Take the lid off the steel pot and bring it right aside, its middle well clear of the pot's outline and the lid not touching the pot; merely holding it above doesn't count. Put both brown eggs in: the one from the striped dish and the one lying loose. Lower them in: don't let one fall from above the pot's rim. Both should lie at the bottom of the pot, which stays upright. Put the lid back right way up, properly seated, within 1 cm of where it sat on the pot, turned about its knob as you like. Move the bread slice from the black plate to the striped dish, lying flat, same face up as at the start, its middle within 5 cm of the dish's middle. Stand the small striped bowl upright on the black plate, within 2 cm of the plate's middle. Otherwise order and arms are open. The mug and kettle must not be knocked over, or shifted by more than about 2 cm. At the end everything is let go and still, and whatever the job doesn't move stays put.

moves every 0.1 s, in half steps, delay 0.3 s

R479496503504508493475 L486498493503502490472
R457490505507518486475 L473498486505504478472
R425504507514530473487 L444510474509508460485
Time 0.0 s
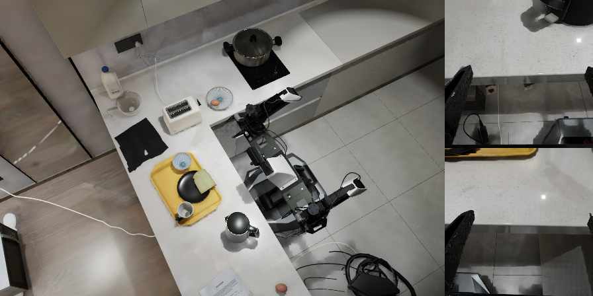C563 R510965512417536459455499589101 L587968364418540458455501589101

R400516512521540468500 L421520462515510449500
R391544525527550464500 L413556442516510441500
R384564538530558463500 L408580438515514443500
R401576567528562467500 L463562405507510450500
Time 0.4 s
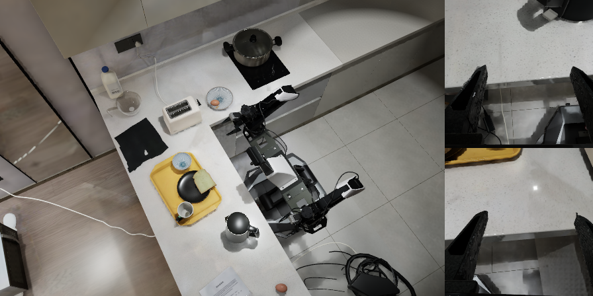C563 R500963514415546475471499596077 L578968360427559464460506591074

R416582599531572471500 L508530387500516460500
R455568638528578476500 L543476362491506473500
R489550654522574482500 L551446360492508480500
R525516654517568493500 L553448352499508488500
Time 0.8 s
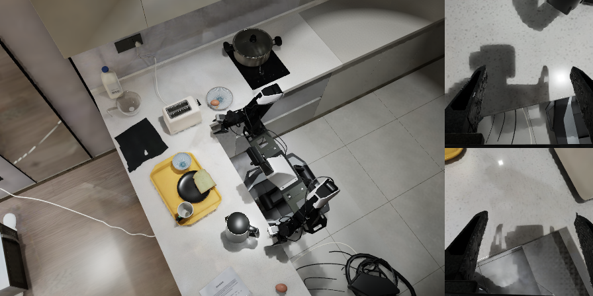C563 R484970524419558512506488599077 L567978347444580479480512597074

R546492644513562500500 L553462347505502494500
R560474638512562506500 L559494353513502497500
R565464634512562508500 L562510359514506503500
R566454632510558507500 L560532378517508506500
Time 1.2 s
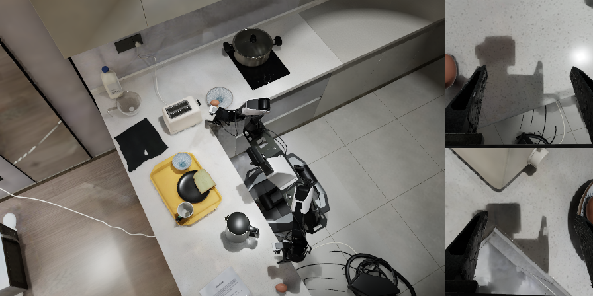C563 R485974552437559551548477585077 L575969321449585484493515599074

R563448633510554507500 L555546396517510506500
R557442634511550510500 L534542432513512505500
R556446634507546508500 L515534458509512505500
R559450635504540506500 L502516483504508502500
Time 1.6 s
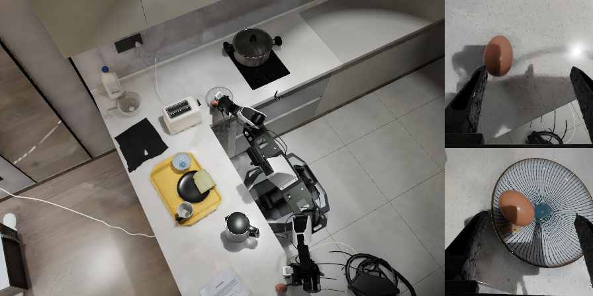C563 R498965579460551576579477557077 L585974297445584499505505600074

R559456635501536507500 L502504492
R567466637501534507500
R570472636501530507500
R577480635499528506500
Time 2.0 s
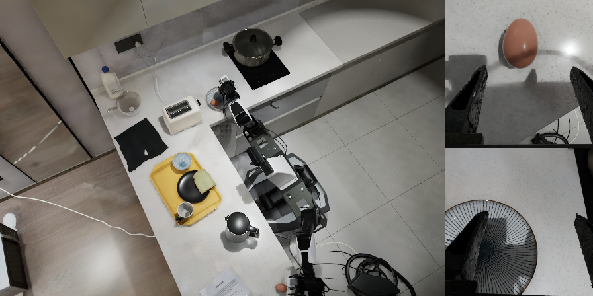C563 R507954601475545585590480538077 L586977293444583503509503600074

R580484635499526506500
R585492633499524506500
R589498630498522508500
R591506629498520508500
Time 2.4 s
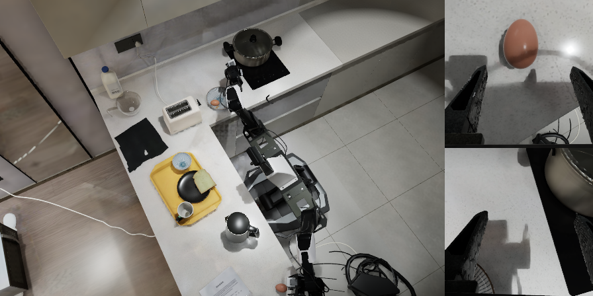C563 R519947625487542590597485521077 L586977293444583503509503600074

R594510628500520509500
R594518628499520511500
R594522628501518512500
R583522620504514511500
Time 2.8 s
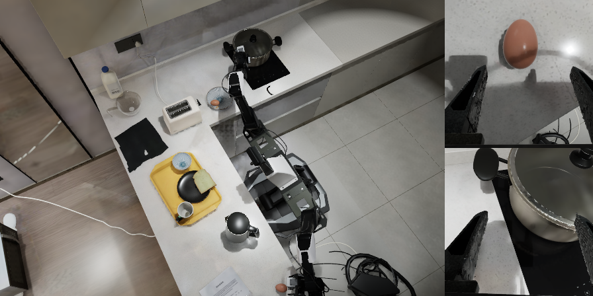C563 R534944649496539592599490509077 L586977293444583503509503600074

R574520611504514511500
R551516584503510508500
R535510565504508506500
R520510535
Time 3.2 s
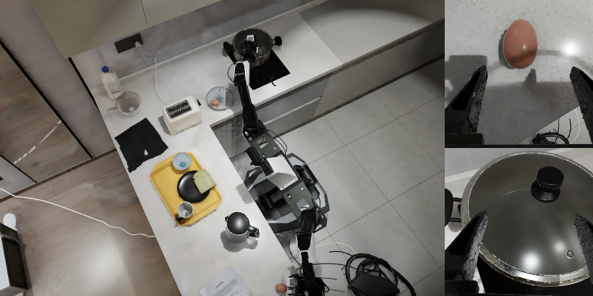C563 R548944673501535594600499499077 L586977293444583503509503600074

R512506515
R509506505
R505502503
R505500503
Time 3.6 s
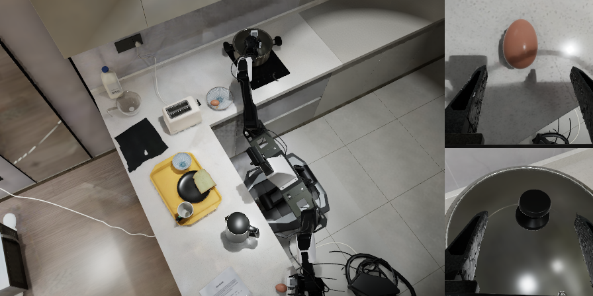C563 R551945679503534594600501497077 L586977293444583503509503600074

R505500503
R505502503
R504502500
hold
hold
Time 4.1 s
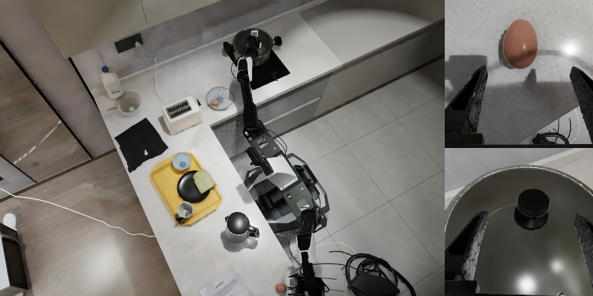C563 R551945679503534594600501496077 L586977293444583503509503600074

hold
R502510519 L489518499502502501500
R502520537 L481538497
R504534554 L472554497504504502500
R505546561 L470560501505504503500
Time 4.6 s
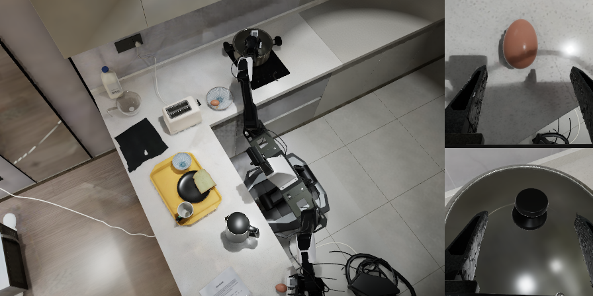C563 R552944680503534594600501496077 L586977292444583502510504599074

R502548555 L473554500504504502500
R502544544 L477548502
R501530525496498498460 L486528502502502501460
R499516511498498499460 L494512504504502502460
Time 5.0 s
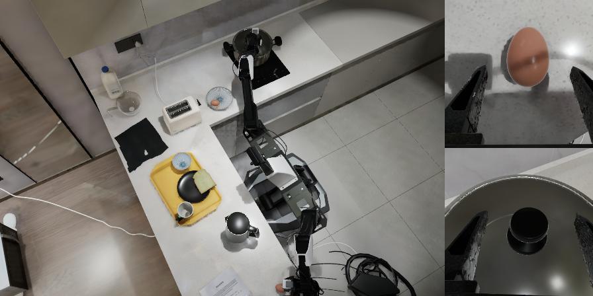C563 R553949690504533594600501496077 L581987291443582504512503599074

R496506503498500499460 L499504502502500501460
R497502501500500500460 L499504502502500501460
R497500501500500500460 L499502502502500501460
R497502501500500500460 L499502502500500500460
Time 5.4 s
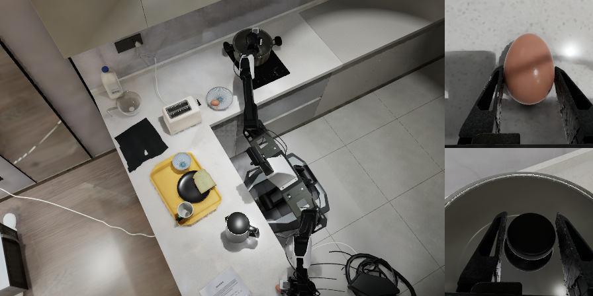C563 R554952693504534594600501496041 L579990291443582506512502599043

R497502501500500500460 L499504502
hold
hold
hold
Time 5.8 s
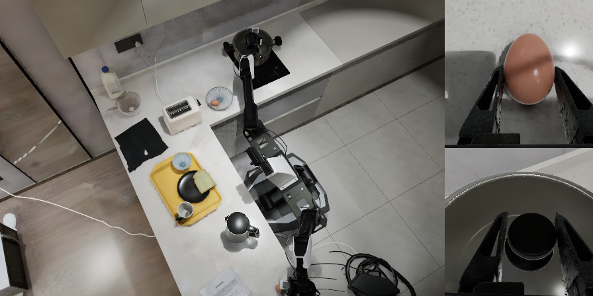C563 R554952693504534594600501495041 L579990291443582506512502599043

R497482501 L502478501
R498464504 L506454501500498500490
R497434501 L495428506
R496412500 L480410512497498501490
R460402482510494498490 L439414536499504502490
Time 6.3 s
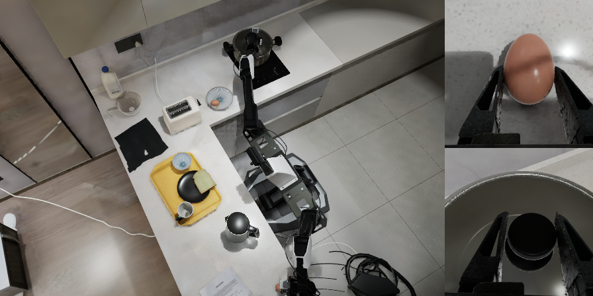C563 R553952693505538592600501494041 L579987293443582508512498599043

R424394468514492498490 L406430553503506504490
R387400454515490497490 L382442566503512504490
R365400447519486498490 L378444564500514504490
R359406442521486499490 L376444558497516505490
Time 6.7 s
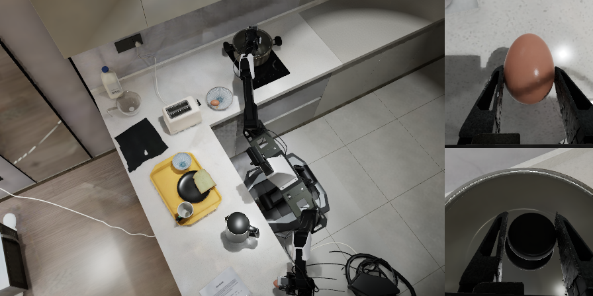C563 R548948690504544590600501495041 L567973301443581511512496599043

R364412440519486498490 L375444556495516506490
R374416439519488498490 L374444555494516508490
R375420437518488500490 L374444557493514510490
R374426434517486502490 L376446563492512512490
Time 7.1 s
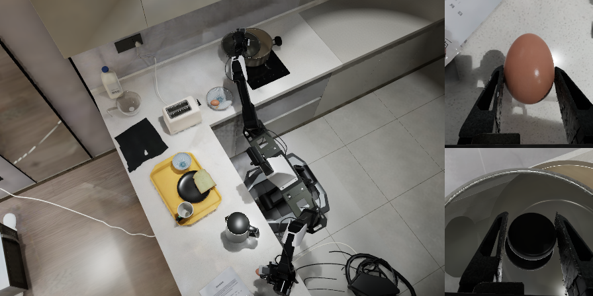C563 R526946681499543590600500501041 L546966310443581515518494598043

R374430430517484502490 L379446571494512512490
R379436425517486502490 L385448581497512514490
R381440424516486504490 L388450584498510517490
R381450424516484504490 L397460593499508515490
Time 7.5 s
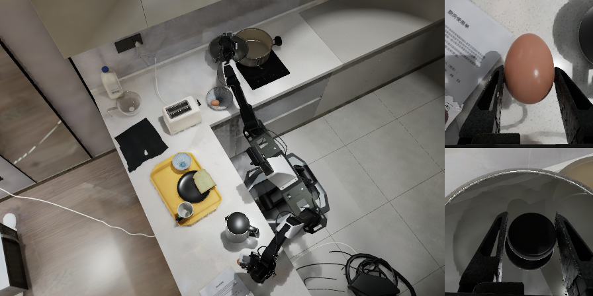C563 R505944670494543590600499507041 L522957322440579517524498597043

R384458423516484504490 L403462603502508514490
R389480432515484505490 L414466616504508513490
R393498441515484505490 L421468621505506512490
R412528466513486505490 L439478630505508507490
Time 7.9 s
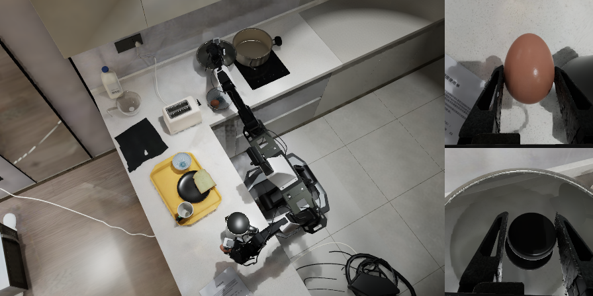C563 R484946656488542590599498514041 L502950340435573519528500596043

R427554485511488505490 L447486637505510507490
R456568511510492507490 L464498641505510503490
R478580525507496504490 L479508644505510498490
R495560527507500504490 L497522644504512496490
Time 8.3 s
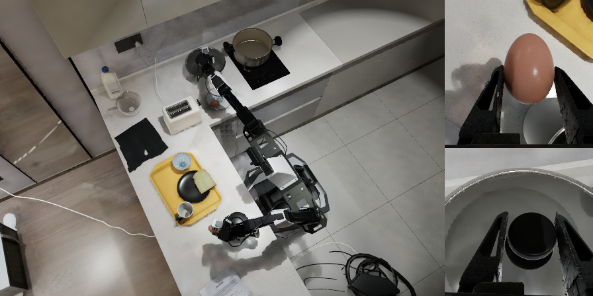C563 R465959648478539589597499524041 L488946367432569523531499595043

R498538521507500504490 L507530640501512494490
R495512513509500505490 L523540635501514489490
R493500510512500508490 L531544634501516489490
R492496507512500508490 L541552624499514488490
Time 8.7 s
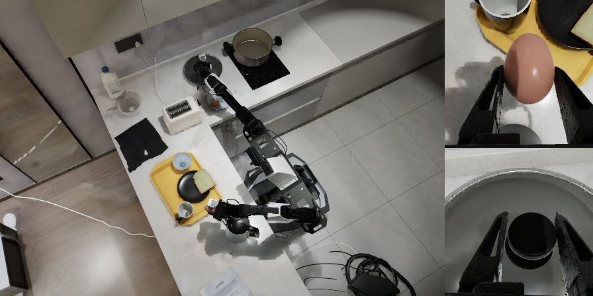C563 R465975651478541589597498525041 L486951391436572527536497593043

R492500507510498507490 L546556622496514489490
R495500506508498506490 L553564617497516487490
R496506504507500504490 L556566616500516487490
R498502504 L552568605502512487490
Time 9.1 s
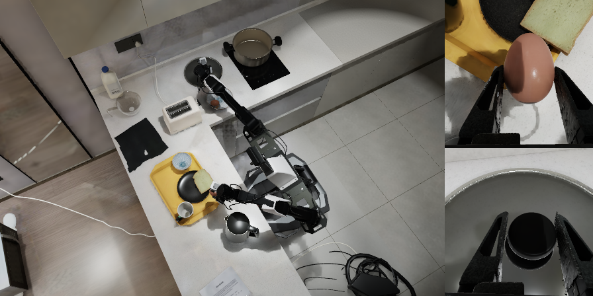C563 R464982652477539589597500525041 L493961415444577531544495590043

R501498503 L547566602505510489490
R501494503 L533560577504504493490
R501494503 L518552556
R501494503 L506548532497496501490
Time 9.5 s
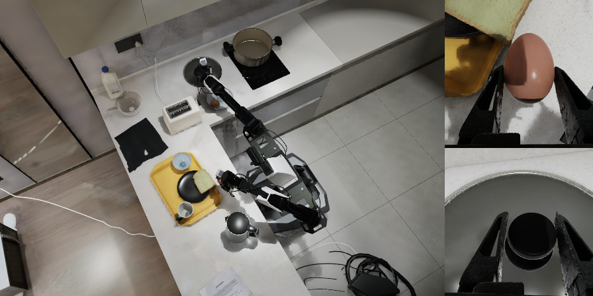C563 R464982652477536590597501525041 L504976439454581538551489585043

R501496503 L501542521495494502490
R500494500 L499540511494492504490
R500496500 L495536509493492505490
R500496500502500501526 L498522504495496502531
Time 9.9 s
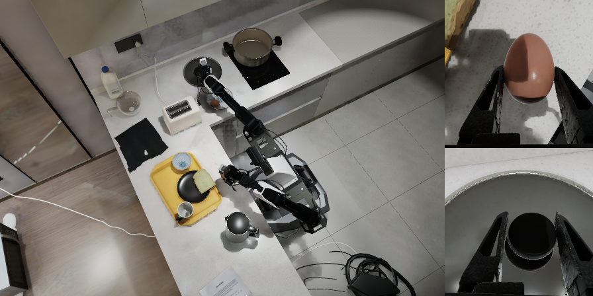C563 R464982653477536590597501525041 L506985445454582535550491586043

R499496502502500501526 L499508502500498500531
R500498500500500500522 L496496498502498501526
L496494498502498501507
L497494496
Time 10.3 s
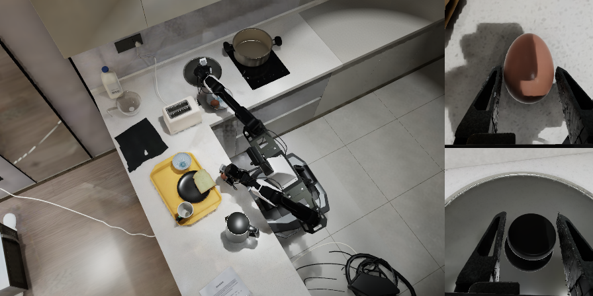C563 R464981653477534591597501525064 L506991447452582531547495588070

L497494496
L497496496
hold
hold
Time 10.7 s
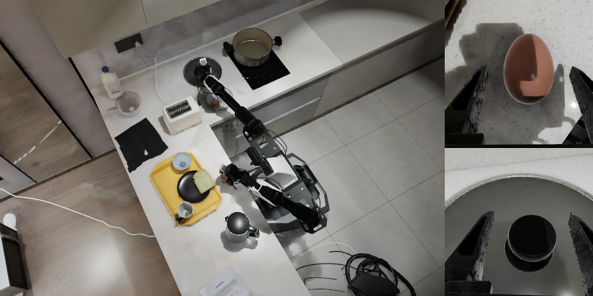C563 R464981653477535591597500525066 L506990447452582531547494588073

hold
R503480486 L510482489505504498500
R507460472 L519462480508508497500
R510438449490484493506 L532440449513504497500
R514426433480470486506 L543434423517500497500
R526428426477464484500 L560446398513490497500
